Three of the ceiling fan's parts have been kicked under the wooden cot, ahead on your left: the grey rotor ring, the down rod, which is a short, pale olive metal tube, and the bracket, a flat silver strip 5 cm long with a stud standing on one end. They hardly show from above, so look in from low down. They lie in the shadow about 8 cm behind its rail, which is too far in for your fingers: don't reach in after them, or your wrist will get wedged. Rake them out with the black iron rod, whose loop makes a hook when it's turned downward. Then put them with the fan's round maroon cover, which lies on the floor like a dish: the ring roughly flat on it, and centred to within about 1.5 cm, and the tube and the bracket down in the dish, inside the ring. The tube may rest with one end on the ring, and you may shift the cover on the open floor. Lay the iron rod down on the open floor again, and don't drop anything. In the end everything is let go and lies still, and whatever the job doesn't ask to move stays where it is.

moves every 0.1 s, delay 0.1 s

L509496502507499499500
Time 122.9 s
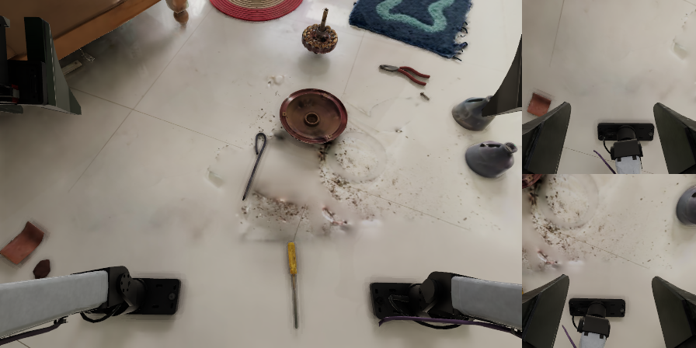C566 R595574310499588547600501500087 L418572309499588548600502499087

L518492503515498498500
L536501502523499497491
L547505503529500496491
L557514503532500493485
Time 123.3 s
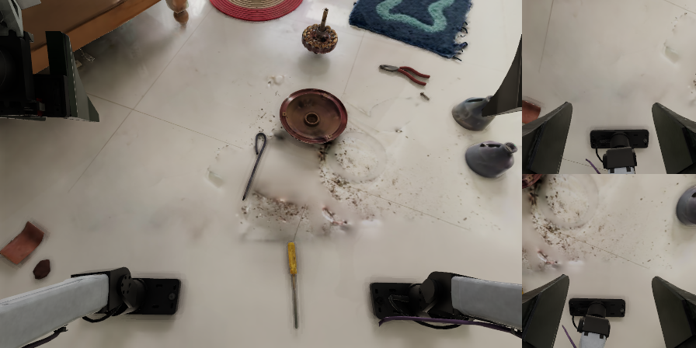C566 R595574310499588547600501500087 L426577307502584554600500496082

L560517508534498491491
L564519510534497489486
L565516511535497487491
L566511512535496484486
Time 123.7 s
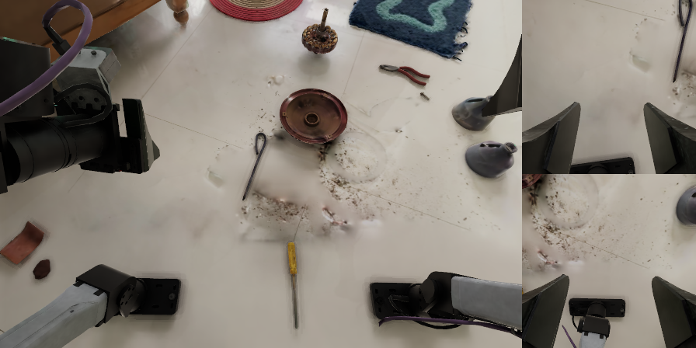C566 R595574310499588547600501500087 L449592301513571570599498484064

L568509511535495481491
L572513508532496482487
L574518506530496483491
L566517505527497484489
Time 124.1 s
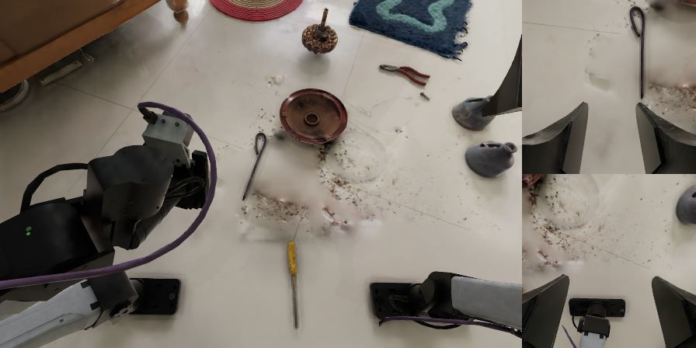C566 R595574310499588547600501500087 L472608297525551582596497472048

L559515505524499485493
L543511509519498486494
L535505514516499486500
L522506518511498488500
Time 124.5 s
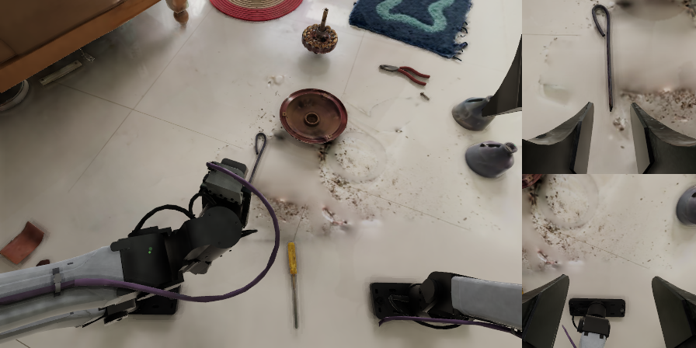C566 R595574310499588547600501500087 L488625296530539587594501467038

L514510519507499492500
L509506515504500493500
L507504511502501495500
L501500507502500498500
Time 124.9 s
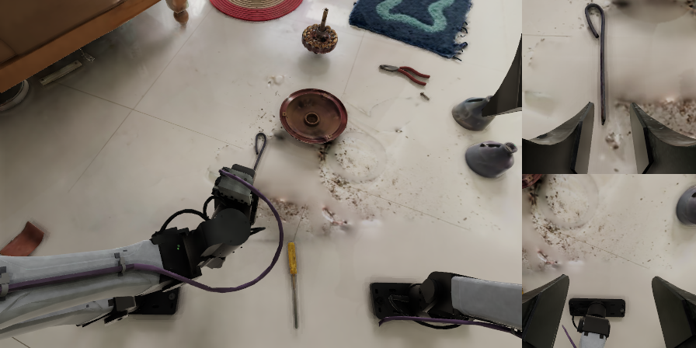C566 R595574310499588547600501500087 L491632299530536588595500467037

L495499506502497501500
L494497506502497501500
L494497506502497501500
L495497505502497501500
L495497505502497501500
L495497505502497501500
L495497505502497501500
L495497505502497501500
L495497505502497501500
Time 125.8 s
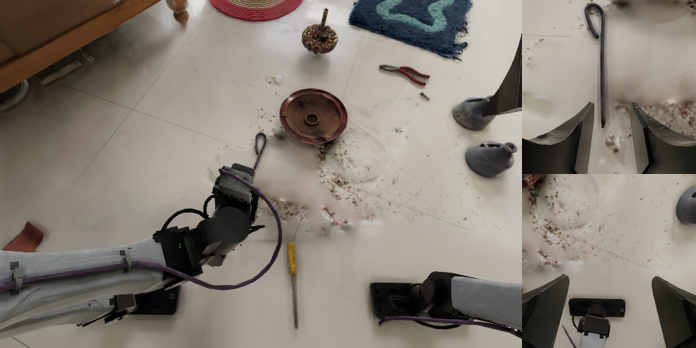C566 R595574310499588547600501500087 L491633300530536588595500468037

L496497504502498501500
L497498503
L499498502
L500498502
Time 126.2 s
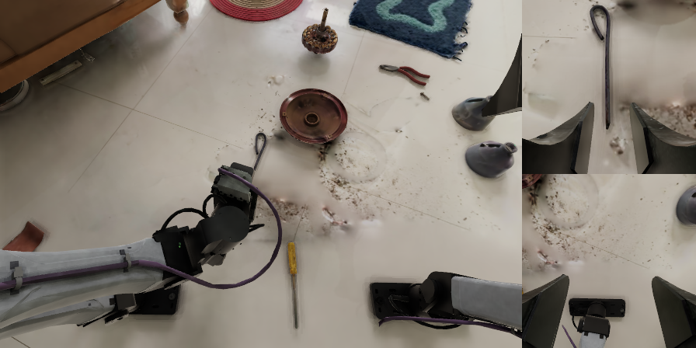C566 R595574310499588547600501500087 L490633300528535589595502469037

L500498501
L500498501
L500498501
hold
hold
L501498501
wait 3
L506492506506499492500
L510485510512499486500
L507498511513499487493
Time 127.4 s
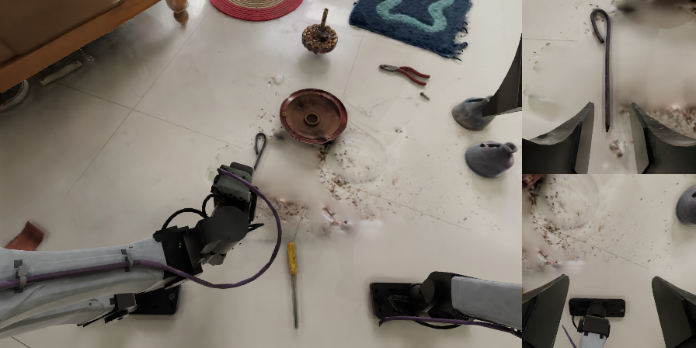C566 R595574310499588547600501500087 L491632301529532590595501470037

L504508510513499489493
L502513507509499493495
L503512504506500494500
L505502503505500493500
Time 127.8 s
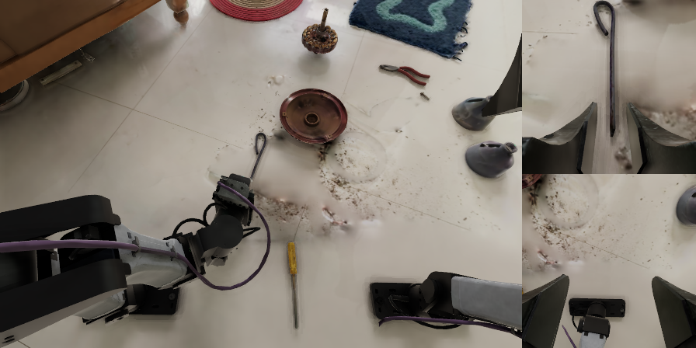C566 R595574310499588547600501500087 L489641303528526592596502471031

L504503502503500495500
L502502501502500497500
L502503500501500499500
L501501500500500499470
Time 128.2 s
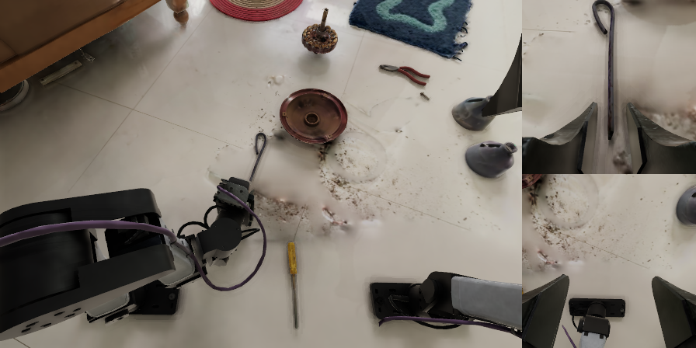C566 R595574310499588547600501500087 L490643303528523593596500471030

L501501499500501499470
L502500499500501499486
L502500499500501499493
L503500499500501499493
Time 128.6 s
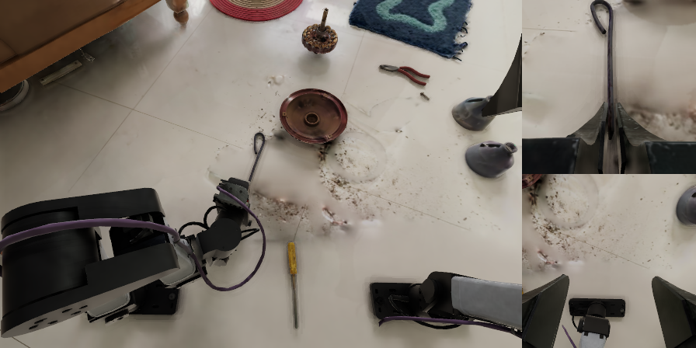C566 R595574310499588547600501500087 L490644303528522593596500471008

L503500499500501499493
L501493499499501501493
L500486499499500502493
L505465500499502501493
L511447502500503499493
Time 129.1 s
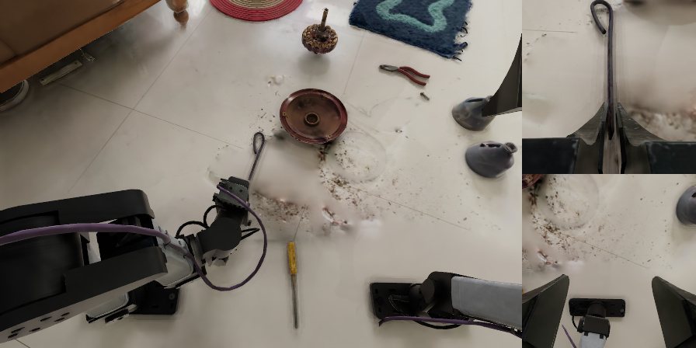C566 R595574310499588547600501500087 L489642303528523593596501471008

L507439507500506498493
L502442511500508498493
L488457516500508501493
L484467518500508502493
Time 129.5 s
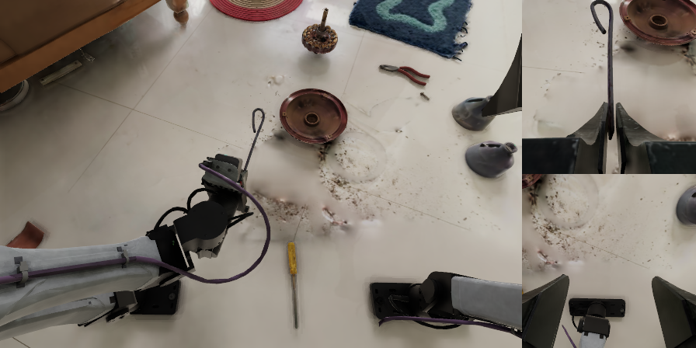C566 R595574310499588547600501500087 L488621307529517594596495472008

L487472517500508502493
L491470515502508500493
L503462510504509496493
L509455507506509493493
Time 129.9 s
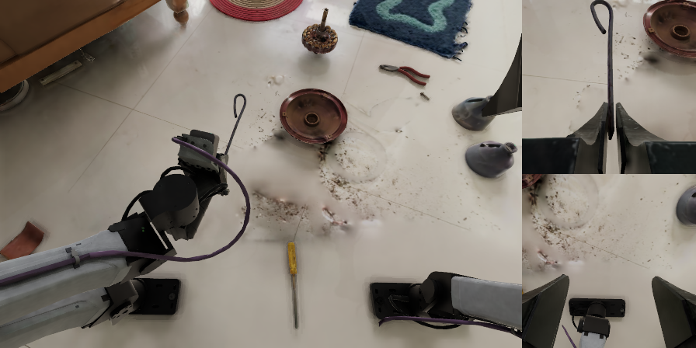C566 R595574310499588547600501500087 L478616314526519595596498474008

L508478503503506496493
L502504501500502500493
L499520497496501504493
L498526494494502506493
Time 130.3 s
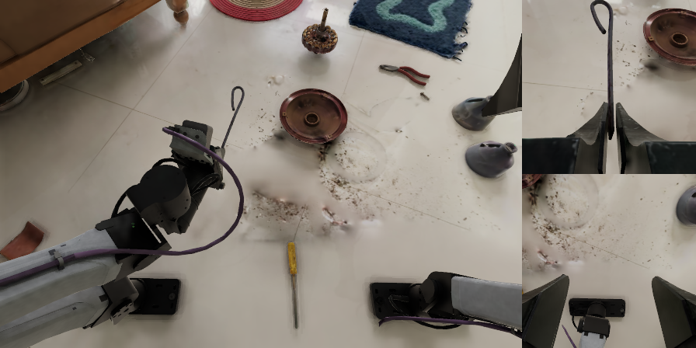C566 R595574310499588547600501500087 L477614315527520594596498473008

L501511496497502503493
L504500499
L505496500
L505495500
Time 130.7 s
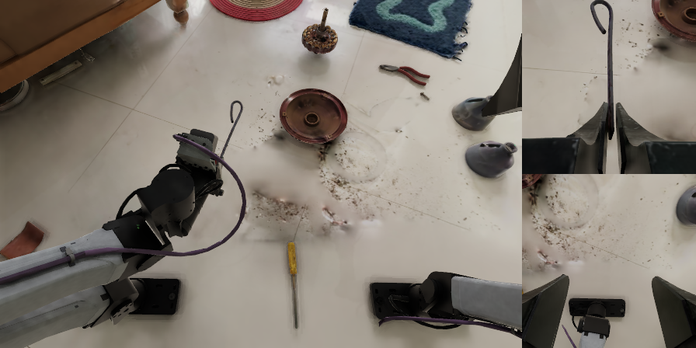C566 R595574310499588547600501500087 L475620314526526593596502473008

L505494500
L505494500
L505494500
L505494500
L505494500
L505494500
L505494500
L505494500
L505495500
L502483503504503495493
L499472507508503491493
L479470516510498491493
L460474525511492492493
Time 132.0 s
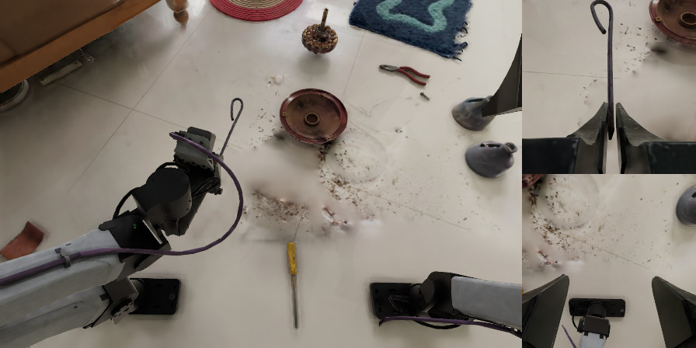C566 R595574310499588547600501500087 L475617315527523593596500472008

L442489531508486496493
L436500533506485499493
L435497532506485499493
L435493530508485498493
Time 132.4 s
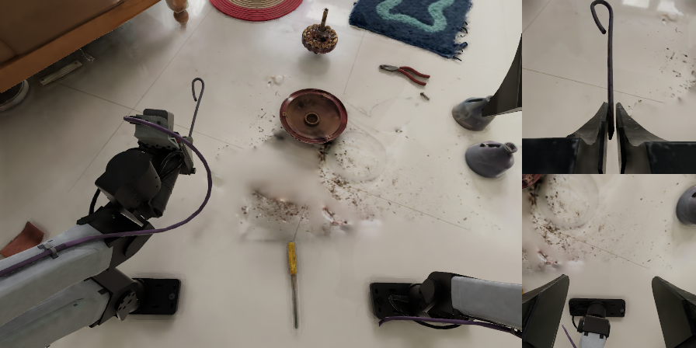C566 R595574310499588547600501500087 L454615325509517598600498492008

L434487524510485498493
L434483521512486499493
L432482514512486501493
L432481509512486502493
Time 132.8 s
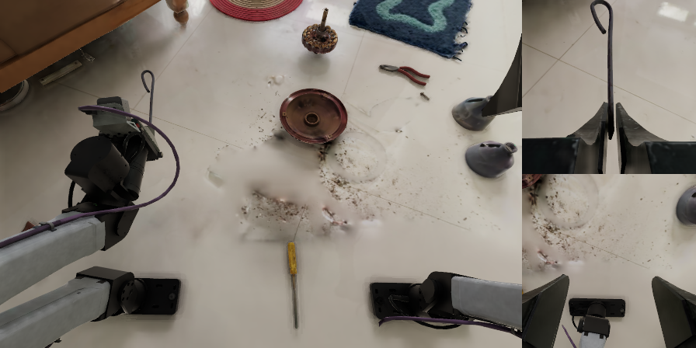C566 R595574310499588547600501500087 L428616332486514598599498515008

L432480502512487503493
L431480498512487504493
L429477494512487505493
L429474492513487506493
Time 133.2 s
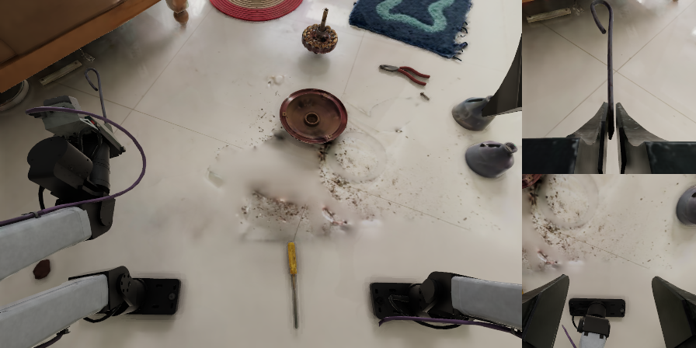C566 R595574310499588547600501500087 L403614332465508593594499535008

L433472492513489507493
L437469494513490508493
L447470496512492508493
L454473496511493508493
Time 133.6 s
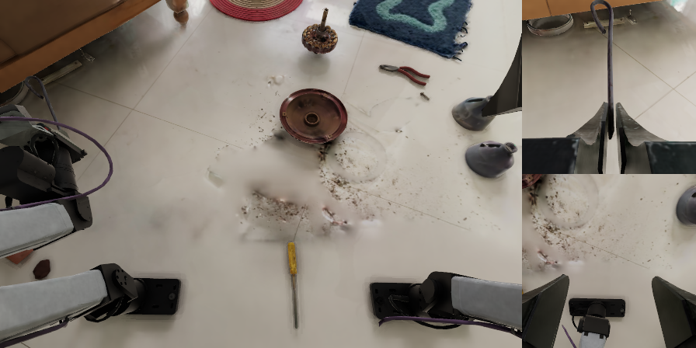C566 R595574310499588547600501500087 L379612326448502585585499553008

L466478498509497507493
L473481500507499506493
L476476501508497506493
L476471502509495507493
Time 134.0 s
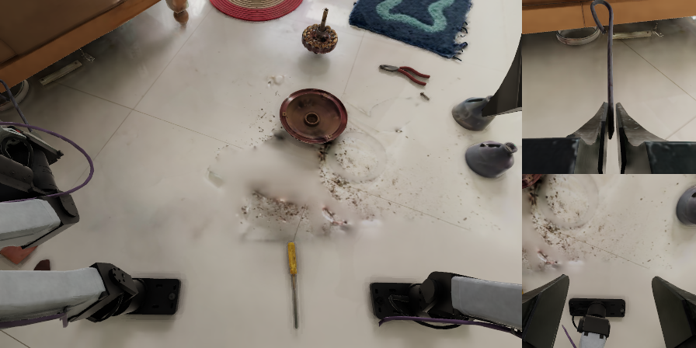C566 R595574310499588547600501500087 L366611324441498581581500559008

L487488497505496504493
L497506490501497500493
L500516489497497498493
L500520490495497496493
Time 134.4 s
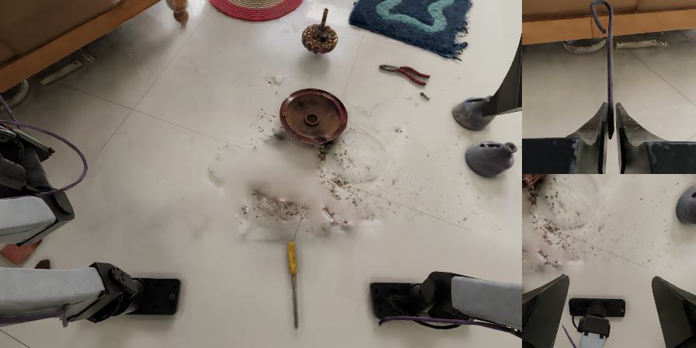C566 R595574310499588547600501500087 L364609323439496579579500561008

L497513493497497498493
L497510494498497498493
L497508494499497499493
L497508495499498499493
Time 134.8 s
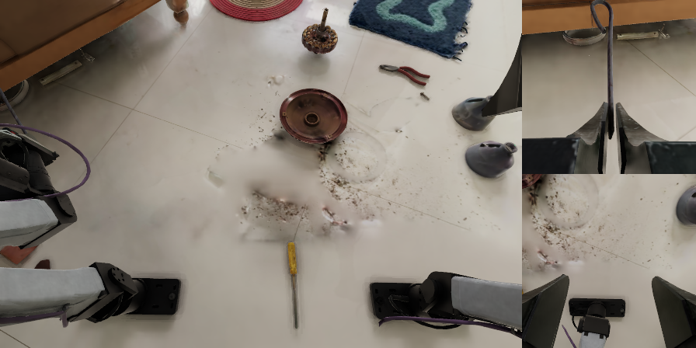C566 R595574310499588547600501500087 L364611323439498579579500561008

L497508495
L497507495
L497506495
L497505495
L497505495
L498505495
L498506495
L498505495
L498505495
L498505495
L498505495
L498505495
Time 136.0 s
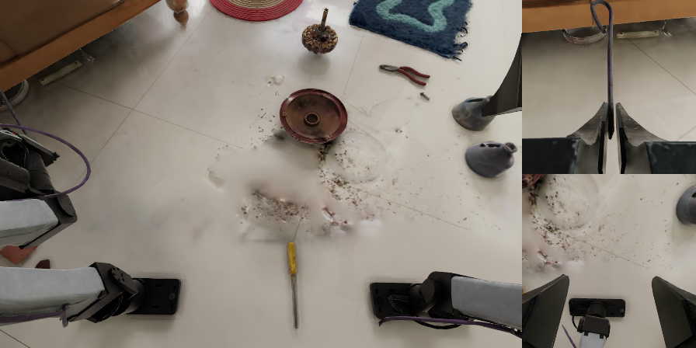C566 R595574310499588547600501500087 L364612322439499579579500561008

L498504496
L498502497
L498500499
L498498499
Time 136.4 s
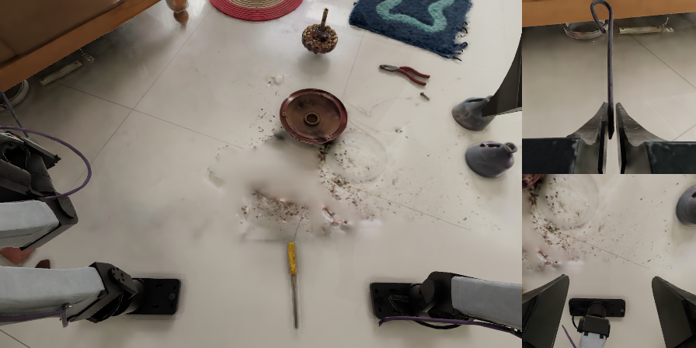C566 R595574310499588547600501500087 L364614321438501579579500562008

L498498499
L498498500
L499498500
L499497500
L499496500
L499496500
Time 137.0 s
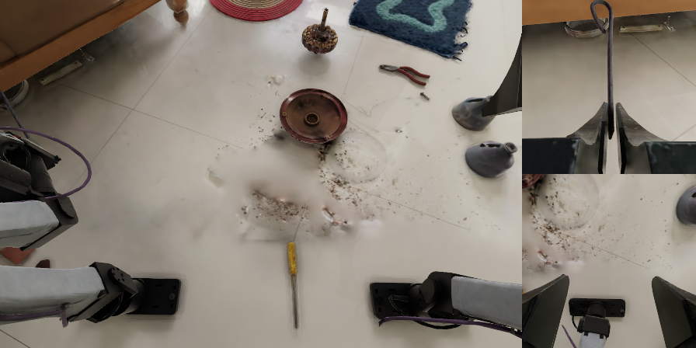C566 R595574310499588547600501500087 L364614321438501578578500562008

L499496500
L500489503507499496493
L500482506513499492493
L499477509519499484493
L499471512523499478493
L499471514525500472493
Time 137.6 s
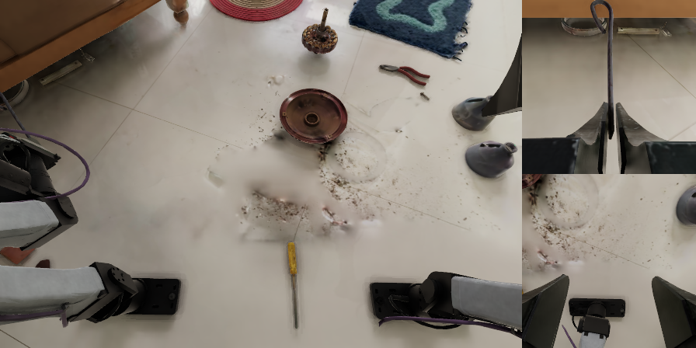C566 R595574310499588547600501500087 L364614322437501578577488563008

L500473514526501469493
L500479512526502466493
L501485511524504464493
L499487510524504463493
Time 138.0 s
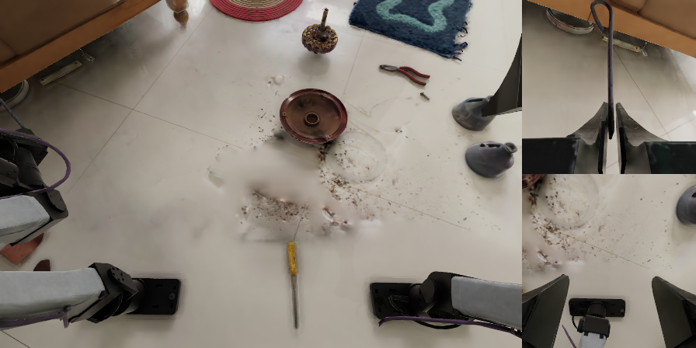C566 R595574310499588547600501500087 L363610324436502576567454558008

L499487511524504463493
L497491511523504463493
L496496511522504462493
L493497509522505462493
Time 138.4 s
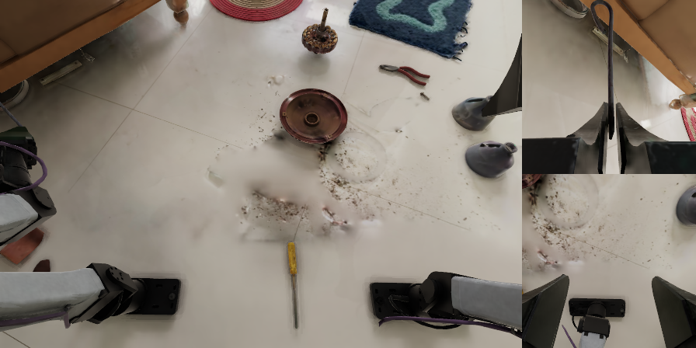C566 R595574310499588547600501500087 L360609325436508576545424547008

L492498508522505462493
L491496507523505464493
L490493507523504466493
L488491508523505472493
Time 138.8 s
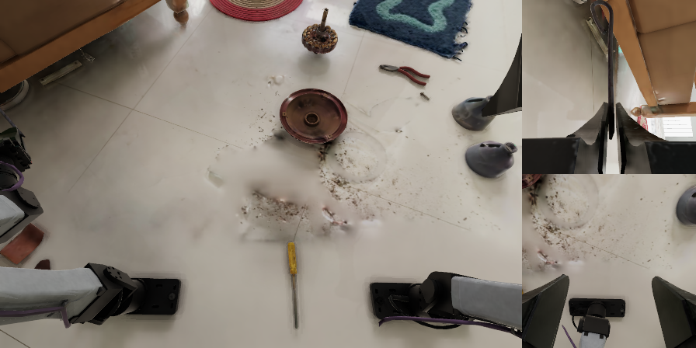C566 R595574310499588547600501500087 L355611324438515577516406530008

L486488508522505477493
L488490510519506483493
L491489513517507489493
L487492515514504495493
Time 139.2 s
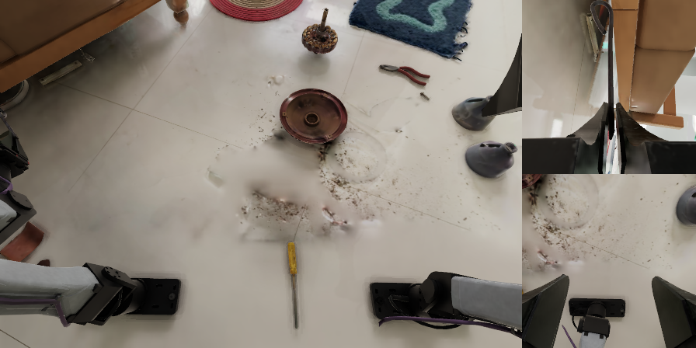C566 R595574310499588547600501500087 L350615324441518579492402516008

L482497515512500499493
L481494514508499504493
L482488513506499507493
L493495505502500504493
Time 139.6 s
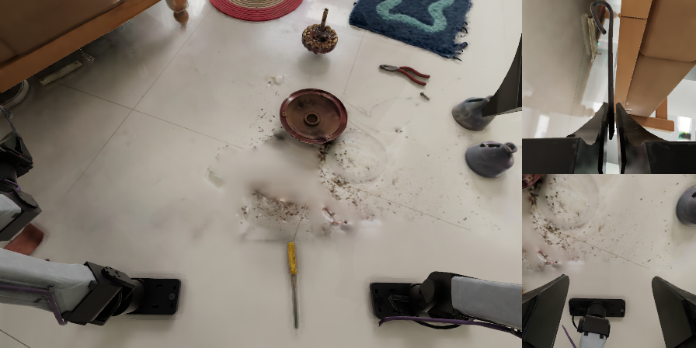C566 R595574310499588547600501500087 L346620327442516580487401511008

L503507498499500500493
L505511497
L505510497
L501504500
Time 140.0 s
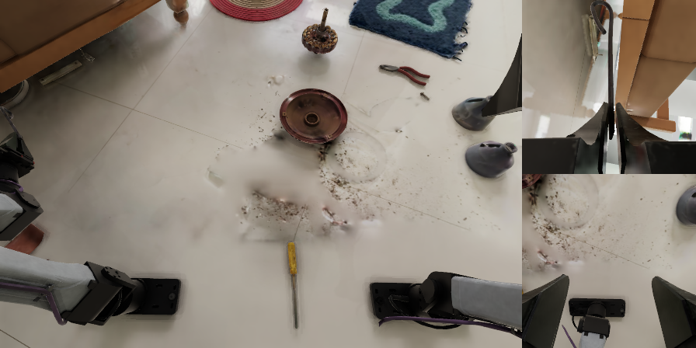C566 R595574310499588547600501500087 L346621327442516580487401511008

hold
hold
hold
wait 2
L492492509503500502493
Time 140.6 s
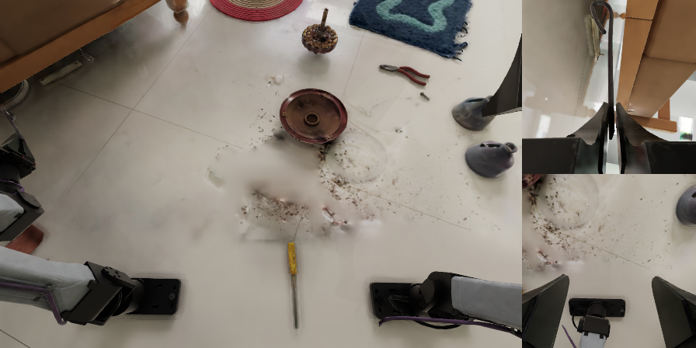C566 R595574310499588547600501500087 L346622327442517580487402512008

L484482518506500505493
L471486535507501505493
L462488548508502506493
L455501555505502501493
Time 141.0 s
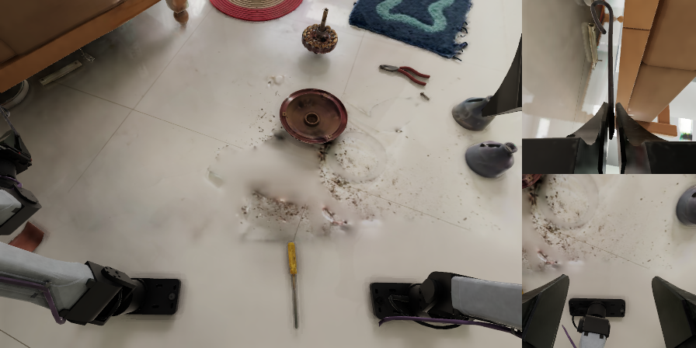C566 R595574310499588547600501500087 L339622332441514580490401509008

L454511556501502496493
L453513554498501492493
L455515550494500489493
L471506536488501484493
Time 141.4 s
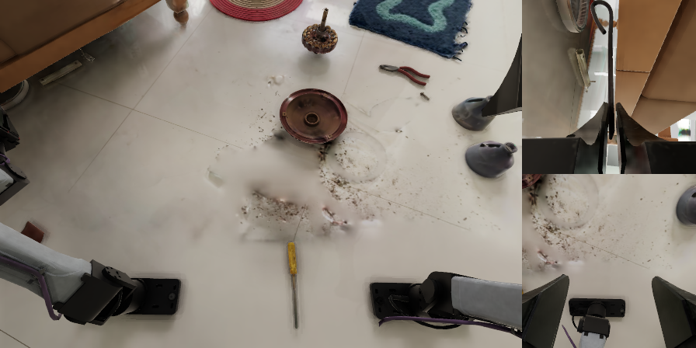C566 R595574310499588547600501500087 L322623349442509581493400507008

L487498524483501479493
L503497511480502477493
L511495503480502477493
L526497491480502478493
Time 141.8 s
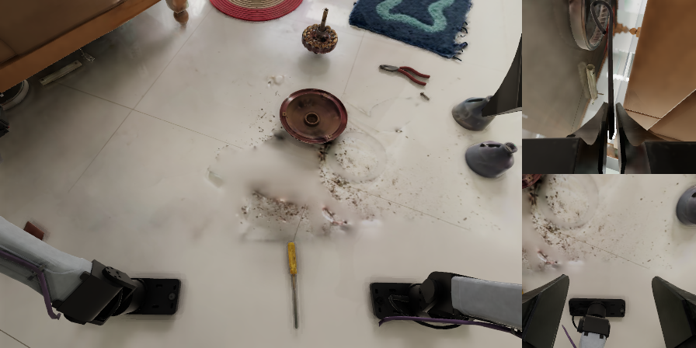C566 R595574310499588547600501500087 L315626355445529578477405519008

L537506481480503476493
L544512474479502475493
L548517470478502474493
L551514465478502474493
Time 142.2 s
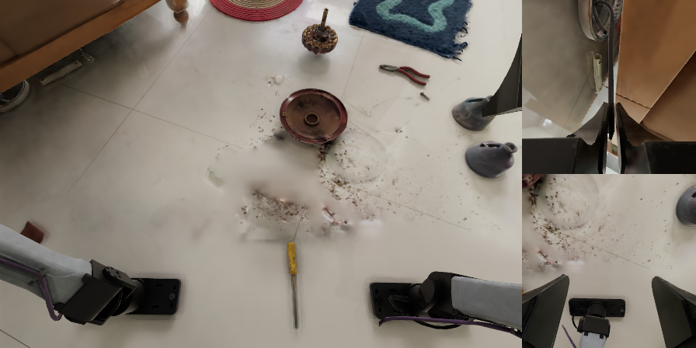C566 R595574310499588547600501500087 L319621352449545574466411530008

L555512461478502473493
L558512456481502476493
L559512453484502480493
L561512451489502485493
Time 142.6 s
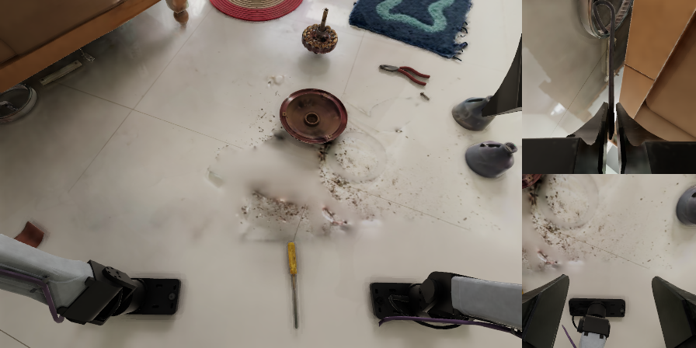C566 R595574310499588547600501500087 L328616345455557569456419539008

L559510451493502489493
L561512449494503489493
L562512450495503489493
L561511453496504490493
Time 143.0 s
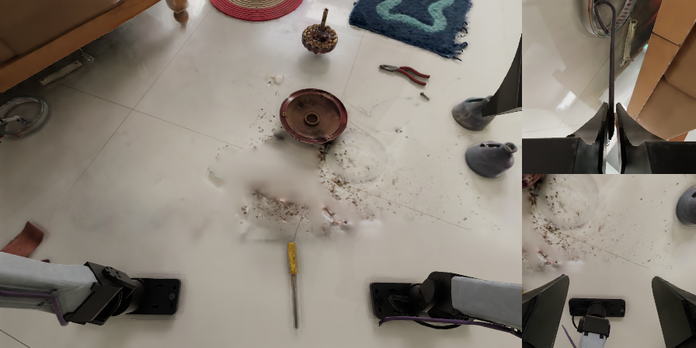C566 R595574310499588547600501500087 L343615331457561567454422541008

L561510456497504491493
L544498470501504496493
L528486483505504501493
L515473492510502508493
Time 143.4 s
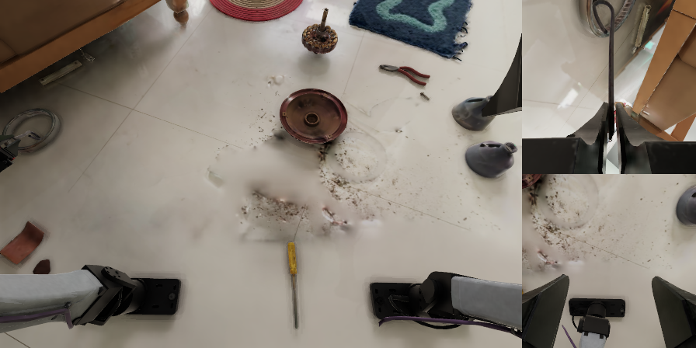C566 R595574310499588547600501500087 L355615320457560567454421541008

L509460496516501514493
L511453507520499518493
L510449518522496520493
L519466540521495517493
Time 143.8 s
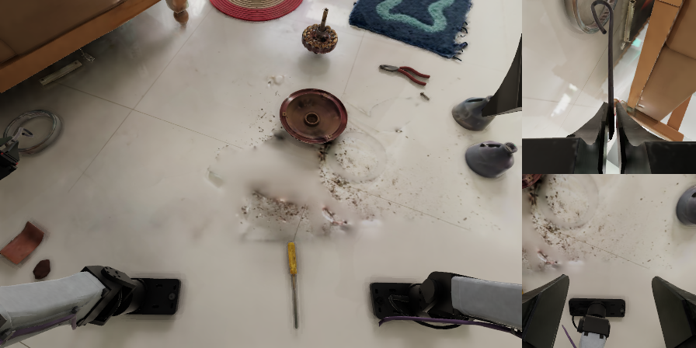C566 R595574310499588547600501500087 L358611318450549571463413533008

L528483558518495514493
L533485568519496512493
L531484570519495512493
L526478563520494511493
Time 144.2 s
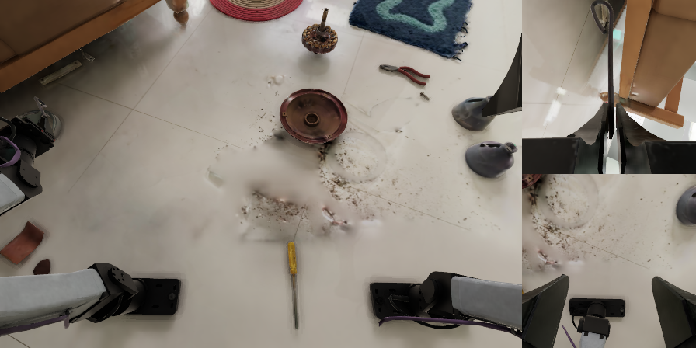C566 R595574310499588547600501500087 L370611337447533578476406524008

L522471559521495511493
L511472551519496510493
L504476544517497510493
L492487531514498508493
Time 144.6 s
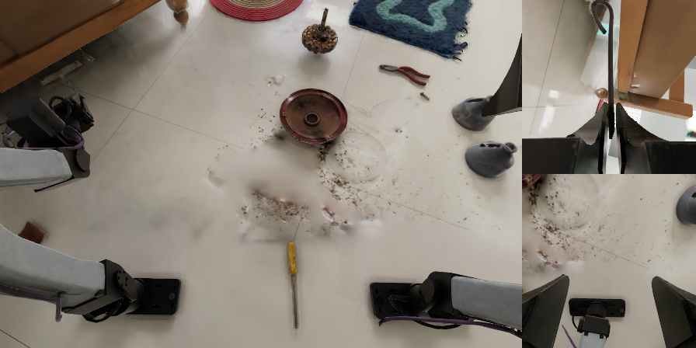C566 R595574310499588547600501500087 L380615355445521581485402515008

L485497522510499506493
L486492518508501505493
L490483518509503504493
L492491506504500502493
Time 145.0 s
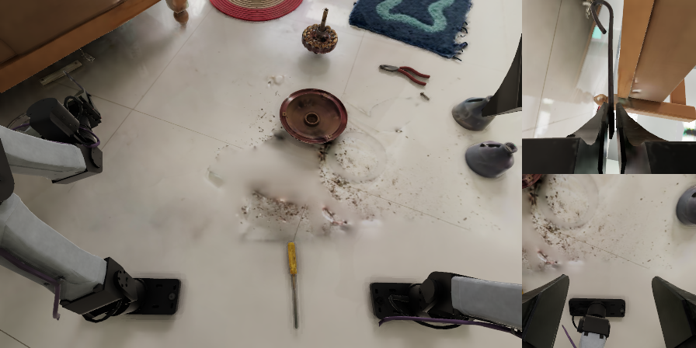C566 R595574310499588547600501500087 L377620361443516581488401512008

L496508494499498500493
L499512492497498499493
L499511493497499499493
L498504498
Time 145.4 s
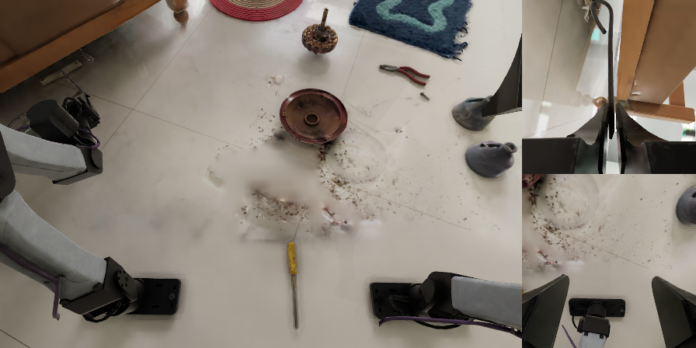C566 R595574310499588547600501500087 L376621360443516580488401511008

L498500499
L498500499
L498500499
L498500499
L498500499
L498500499
L498501499
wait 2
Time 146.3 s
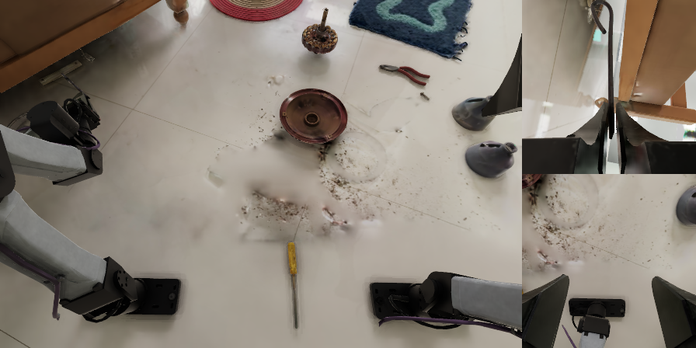C566 R595574310499588547600501500087 L376622360442516580488401512008

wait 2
L495492511503502502493
L491484521506504504493
L476488536506505504493
L466492546506506505493
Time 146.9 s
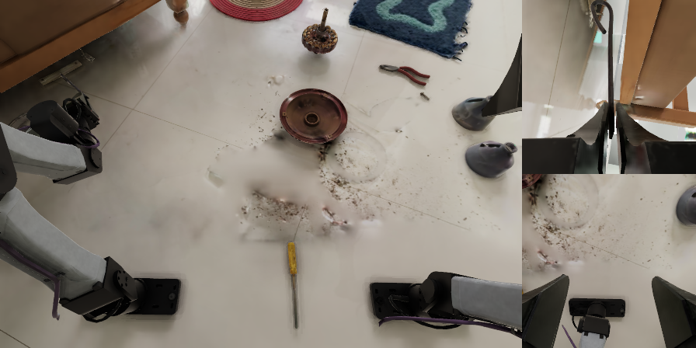C566 R595574310499588547600501500087 L373623362442516580489401511008

L457503552502506502493
L454515552497506499493
L458520549492506493493
L463522545489506488493
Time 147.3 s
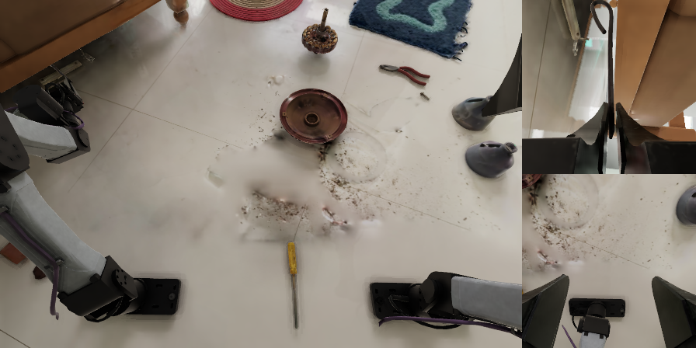C566 R595574310499588547600501500087 L355623377440510580492401507008

L479508531485505481493
L493495519482505475493
L509490504480505473493
L520483494480504473493
